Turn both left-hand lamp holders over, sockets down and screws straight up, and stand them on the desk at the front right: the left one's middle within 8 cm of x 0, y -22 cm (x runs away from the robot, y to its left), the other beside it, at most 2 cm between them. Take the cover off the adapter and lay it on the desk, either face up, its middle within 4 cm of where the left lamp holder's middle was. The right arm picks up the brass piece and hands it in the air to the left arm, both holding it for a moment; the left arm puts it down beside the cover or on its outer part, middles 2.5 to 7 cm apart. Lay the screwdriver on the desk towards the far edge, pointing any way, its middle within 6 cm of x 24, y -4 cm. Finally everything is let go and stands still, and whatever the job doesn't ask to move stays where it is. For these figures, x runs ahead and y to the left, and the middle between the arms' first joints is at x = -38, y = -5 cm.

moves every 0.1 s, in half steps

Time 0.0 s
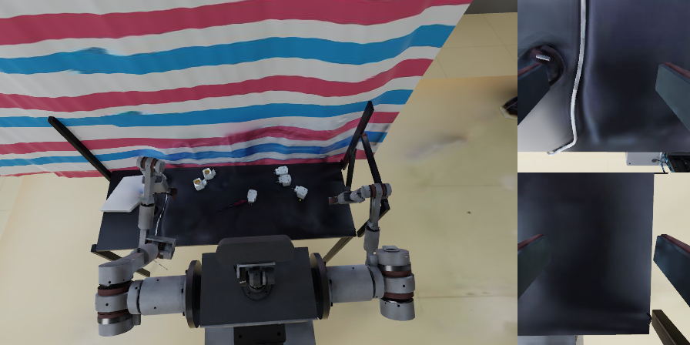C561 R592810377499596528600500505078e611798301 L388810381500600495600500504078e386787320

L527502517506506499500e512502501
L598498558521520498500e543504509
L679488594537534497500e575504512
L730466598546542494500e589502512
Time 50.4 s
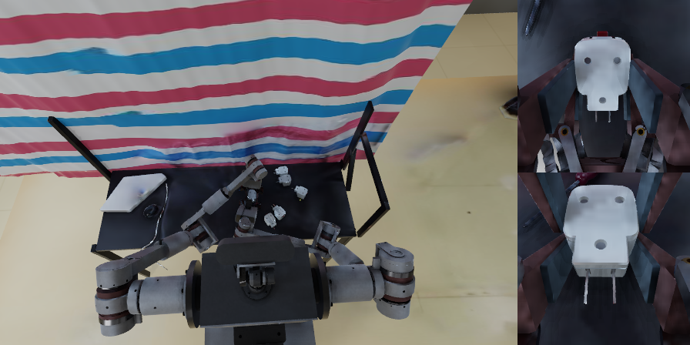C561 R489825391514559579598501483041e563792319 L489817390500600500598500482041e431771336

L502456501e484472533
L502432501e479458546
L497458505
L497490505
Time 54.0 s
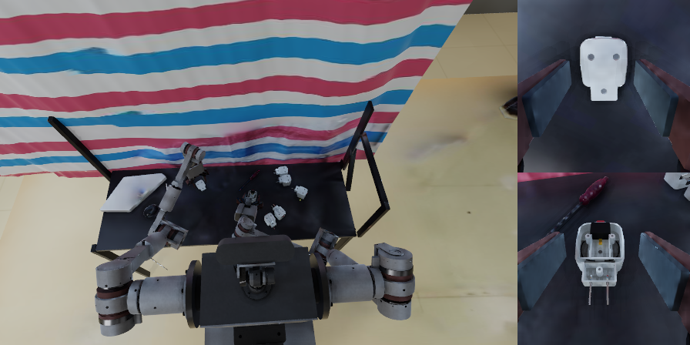C561 R489816389514560579598500482059e559794312 L423824409500600501584499555051e397778334

R500482500e490504480 L500492500
R500448497499500502460 L502468501500500500471
R500406500500500500460 L502442501500500500471
R498438503502500501471 L500462503502500501482
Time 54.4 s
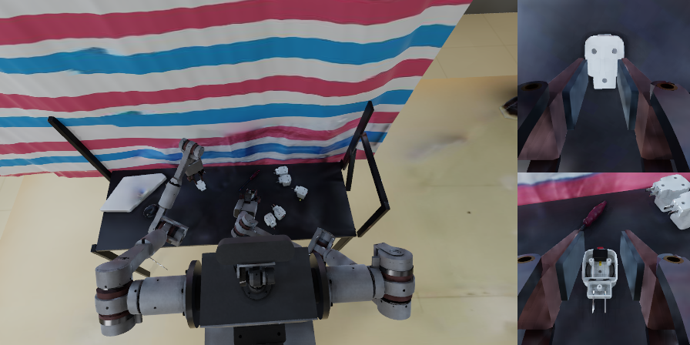C561 R489804389514560579598500482030e555793312 L423817409500600500584500554024e398776336

R496484502502500501490 L500492503
hold
hold
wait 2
R521508505503502500500e515508496
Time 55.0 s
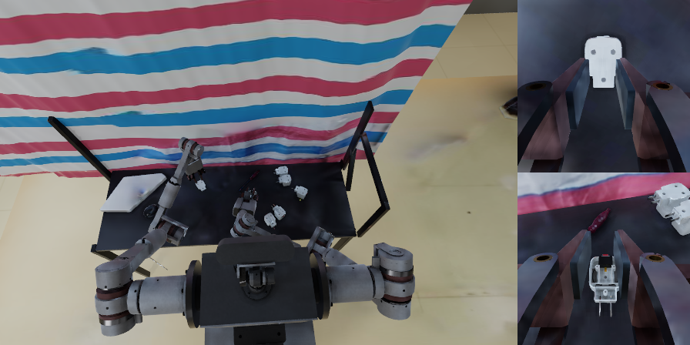C561 R489801390513559580598501483019e556793312 L423815410500600501584499555021e398776337

R570522516511510498500e557524489
R630538522522516496500e606540475
R674546514530516492500e651548458
R693542495531512488500e675540441
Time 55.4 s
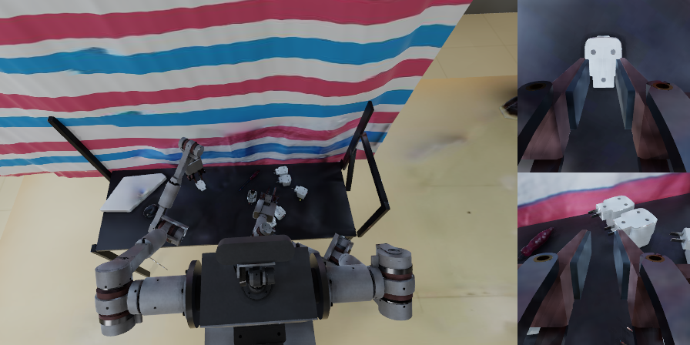C561 R518808393524542587596502472019e579800306 L423815410500600501584499555021e398776337

R685532475529506487500e679524429
R661520461527500487500e666506427
R621508459520498490500e632494440
R573504471510498493500e580492461
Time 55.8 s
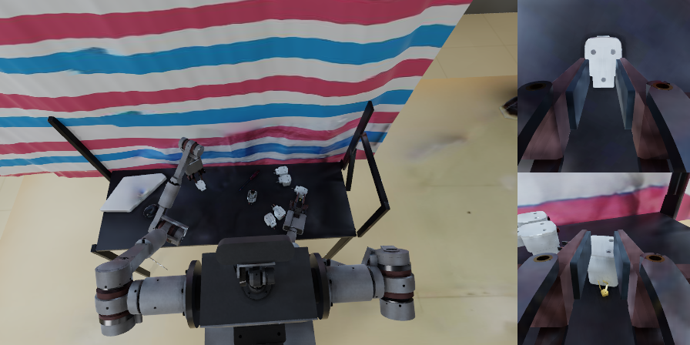C561 R548811387528525593596500471019e609802294 L423815410500600501584499555021e398776337

R527504487e532496483
R507502497
hold
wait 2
R495526504502496501500e508498499
